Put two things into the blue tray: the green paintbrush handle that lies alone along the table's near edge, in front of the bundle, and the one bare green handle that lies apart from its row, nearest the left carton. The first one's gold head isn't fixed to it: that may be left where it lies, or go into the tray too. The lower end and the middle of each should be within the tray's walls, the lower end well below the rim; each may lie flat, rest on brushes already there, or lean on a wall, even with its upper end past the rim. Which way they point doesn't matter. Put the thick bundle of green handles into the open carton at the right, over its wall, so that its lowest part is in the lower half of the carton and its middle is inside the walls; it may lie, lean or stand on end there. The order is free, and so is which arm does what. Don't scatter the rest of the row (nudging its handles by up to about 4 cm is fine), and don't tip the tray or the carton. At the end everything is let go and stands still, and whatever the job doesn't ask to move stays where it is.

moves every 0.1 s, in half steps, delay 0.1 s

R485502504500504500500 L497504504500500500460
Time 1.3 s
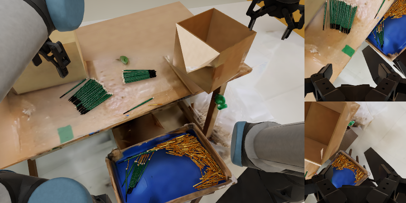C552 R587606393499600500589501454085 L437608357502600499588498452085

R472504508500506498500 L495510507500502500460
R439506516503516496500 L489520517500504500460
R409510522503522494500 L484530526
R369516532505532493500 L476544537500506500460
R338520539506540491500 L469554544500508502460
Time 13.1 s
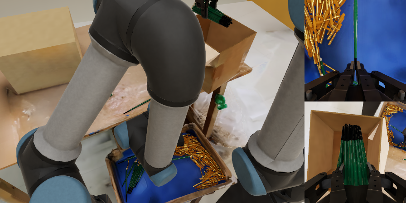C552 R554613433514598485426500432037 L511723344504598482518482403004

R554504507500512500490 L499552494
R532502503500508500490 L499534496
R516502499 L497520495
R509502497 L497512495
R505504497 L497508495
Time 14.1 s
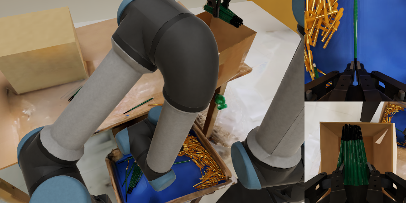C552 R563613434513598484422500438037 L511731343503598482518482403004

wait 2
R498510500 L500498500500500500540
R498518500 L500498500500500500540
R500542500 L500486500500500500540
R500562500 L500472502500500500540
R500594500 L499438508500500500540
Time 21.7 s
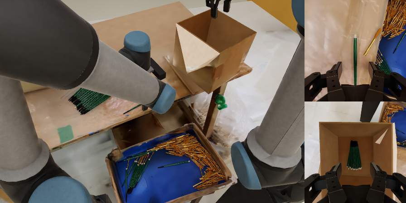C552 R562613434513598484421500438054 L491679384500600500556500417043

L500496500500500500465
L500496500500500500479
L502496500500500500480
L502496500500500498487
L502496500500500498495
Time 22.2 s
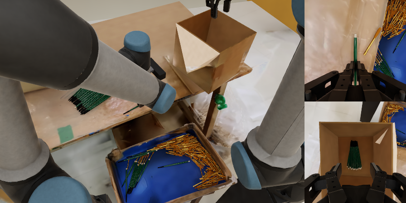C552 R562613434513598484421500438054 L491679384499600499556500417006

L502486500502500498494
L502476500502500500494
L501458496
L501442494
L501442492
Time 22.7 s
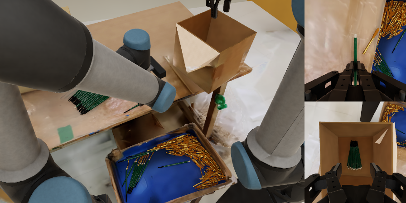C552 R562613434513598484421500438054 L491676384500600500556500417006

L501446494
L501460496
L500474498
L500486500
L500494500
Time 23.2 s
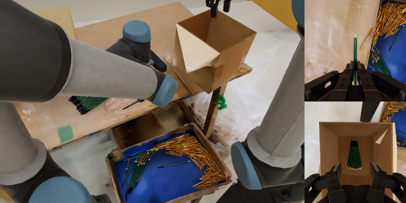C552 R562613434513598484421500438054 L492669383500600500556500417006

hold
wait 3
L506502487498500498494
L510506473
L522512439495502495494
L531520408491502494494
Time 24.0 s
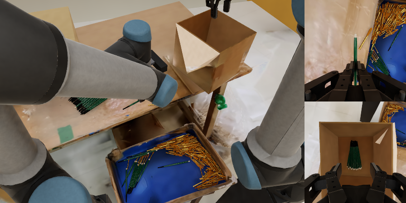C552 R562613434513598484421500438054 L492669382500600500556500417006

L545534371487502492494
L554548342485502492494
L558572327483502489494
L559592321483502489494
L553620332482502489494
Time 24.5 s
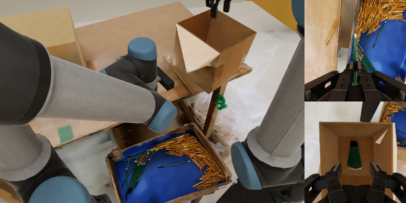C552 R562613434513598484421500438054 L499674363504600494555493417006

L549642344482502489494
L540666367482502489494
L531682383482500489494
L523688405483500491494
L517690420485500492494
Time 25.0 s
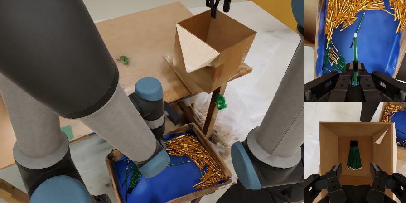C552 R562613434513598484421500438054 L508696342510598485553482417006

L508670438489500494494
L503650454492500497494
L497622469494500499494
L497602479
L496584487
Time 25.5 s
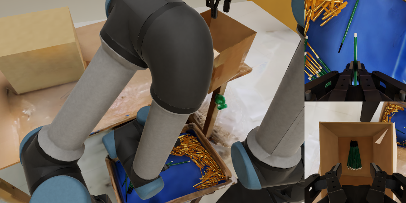C552 R562613434513598484421500438054 L510720334513597481553477418006

L495572491
L497550493
L497534493
L497520495
L497510495
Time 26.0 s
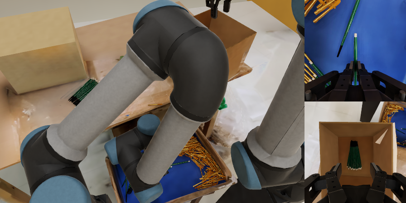C552 R562613434513598484421500438054 L510729333513597480553476418006

L497506495
L497504495
L497502495
L498502498
hold
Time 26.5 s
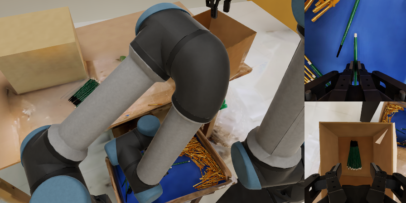C552 R562613434513598484421500438054 L510731333513597480553476419006

hold
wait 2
L500500500500500500534
L500500500500500500534
L500486502500500500534
L500472502500500500534
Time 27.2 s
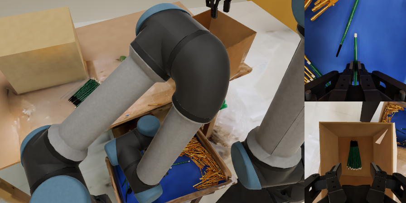C552 R562613434513598484421500438054 L509731332513597479553476419010

L496438510500500500527
L494408513500500498512
L485370532502500500500
L477344545504500501500
L463328565508500503500
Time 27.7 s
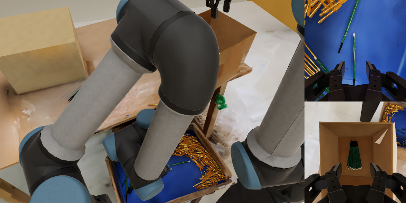C552 R562613434513598484421500438054 L509721334513597479553476419040

L453320580509500506500
L445318590511500506500
L440318596511500506500
L443334590511500506500
L448348583511500506500
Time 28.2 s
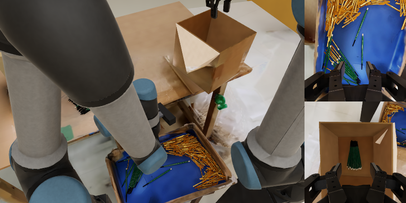C552 R562613434513598484421500438054 L503695346510598483554481418041

L459380564509500506500
L467406551508500503500
L480438533
L488460522
L494478513
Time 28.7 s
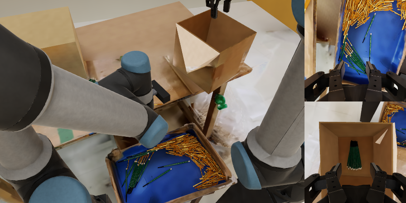C552 R562613434513598484421500438054 L497678355508599487554485417041

L497488508
L499492506
L499494504
L499496504
hold
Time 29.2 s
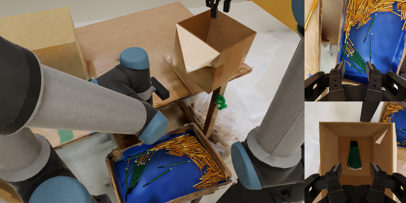C552 R562613434513598484421500438054 L496676356508599488554486417041

hold
hold
hold
hold
hold
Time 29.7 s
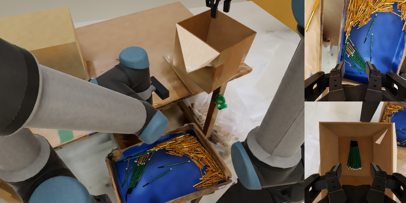C552 R562613434513598484421500438054 L496676356508599488554486417041

hold
hold
hold
hold
hold
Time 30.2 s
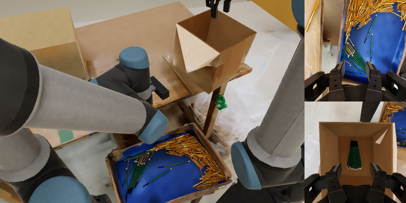C552 R562613434513598484421500438054 L496676356508599488554486417041

hold
hold
hold
hold
hold
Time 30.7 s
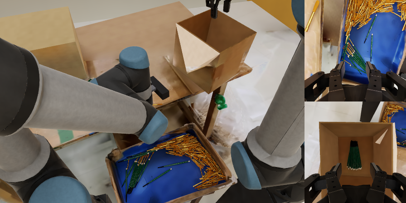C552 R562613434513598484421500438054 L496676356508599488554486417041

done
